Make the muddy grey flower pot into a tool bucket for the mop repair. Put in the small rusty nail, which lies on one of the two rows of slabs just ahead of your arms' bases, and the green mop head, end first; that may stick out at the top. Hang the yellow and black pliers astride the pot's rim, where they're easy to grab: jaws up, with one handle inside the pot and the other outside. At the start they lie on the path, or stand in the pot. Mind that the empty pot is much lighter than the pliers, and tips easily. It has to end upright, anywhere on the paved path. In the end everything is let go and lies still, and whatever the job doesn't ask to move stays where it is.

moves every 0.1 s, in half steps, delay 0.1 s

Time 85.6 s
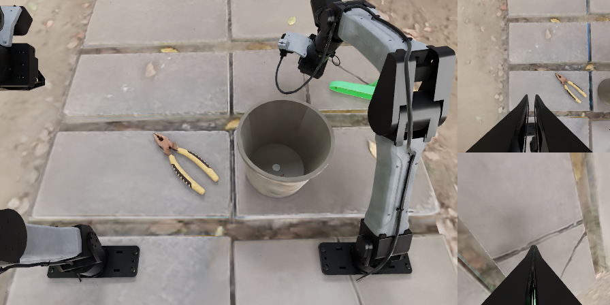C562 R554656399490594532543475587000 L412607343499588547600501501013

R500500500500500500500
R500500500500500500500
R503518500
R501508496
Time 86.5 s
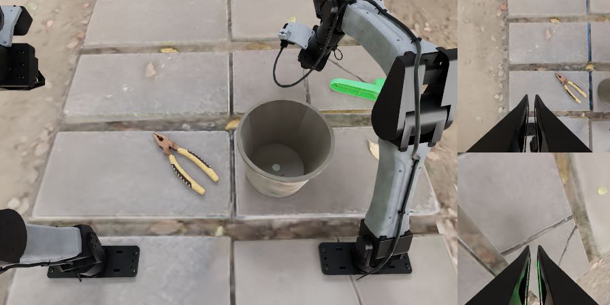C562 R556652398491594532546475585042 L412607343499588547600501501013

R570504484487492505517
R571506479484490506509
R564506479484486506500
R560506481485486507500
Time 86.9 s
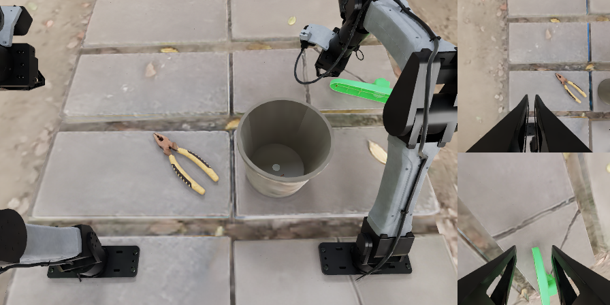C562 R568653396490596527546481587055 L412607343499588547600501501013

R560508481484484508500
R561510477484486508500
R561510477486486510500
R537506479490488507500
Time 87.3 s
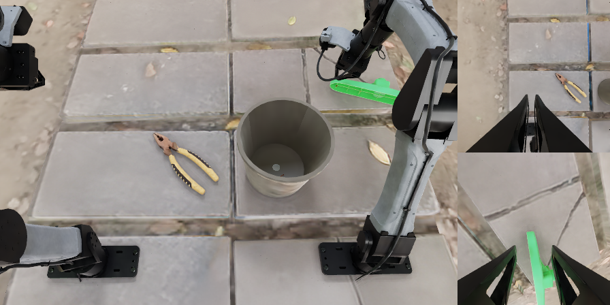C562 R580654394487597521543487589055 L412607343499588547600501501013

R531506480490486507500
R526504484491488509500
R526504487491488509500
R519504487491492509500
